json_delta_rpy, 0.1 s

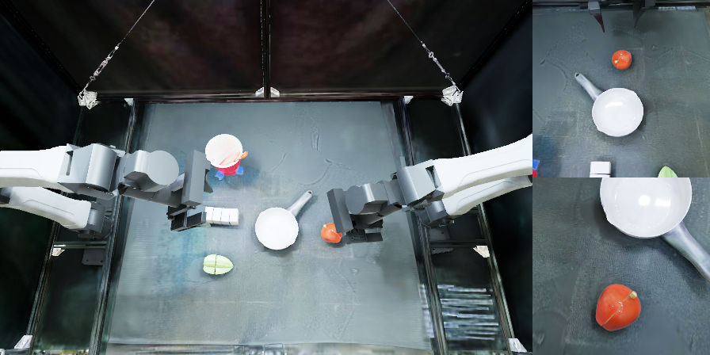R -33 -232 96, -7 41 -91, 99 13 -2, 74. L -21 124 243, -3 -72 -69, -100 4 0, 74. Camera -239 -12 940, 38 0 -93, -3 -100 -2

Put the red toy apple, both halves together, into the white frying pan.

{"right": {"position": {"x": 0.3, "y": -0.2, "z": 0.4}}}
